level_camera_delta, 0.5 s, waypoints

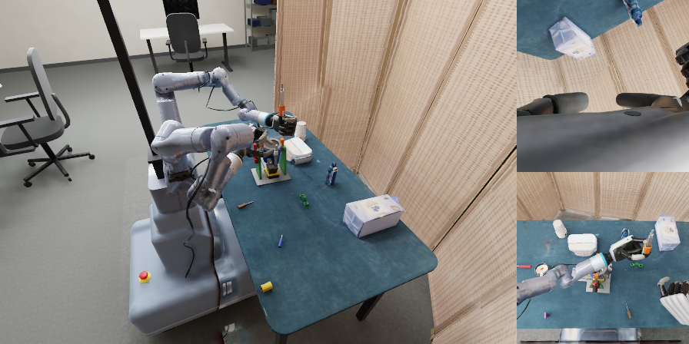R 42 501 727, 83 53 14, 4 -32 95, 28, tips -8 108 110, -24 133 133, -28 82 82, -48 88 81, -64 89 70. L 85 452 845, -35 -54 -77, 92 -4 -39, 23, tips -17 108 104, -2 130 135, 8 89 66, 27 85 67, 45 85 61. Camera 873, -1 65 76, 100 1 0

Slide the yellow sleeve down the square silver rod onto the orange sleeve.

R490579420540553520508 L562536530516469500477t500500501i500499500r500500500
